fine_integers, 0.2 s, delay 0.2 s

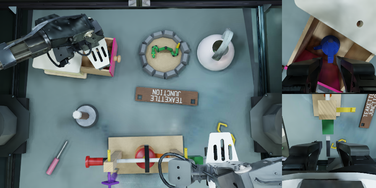R -91 -179 238, 1 0 -100, 100 1 1, 27. L 229 119 77, -1 0 -100, 92 39 -1, 24. Camera 2 -8 858, 12 0 -99, -1 -100 0
-9074,-17924,23752,22043,22308,129,2684,22927,11904,7712,-17264,-26140,62,2419

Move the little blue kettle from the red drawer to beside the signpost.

-9077,-17917,23723,22041,22306,126,2774,22941,11927,7070,-17261,-26128,23,2380
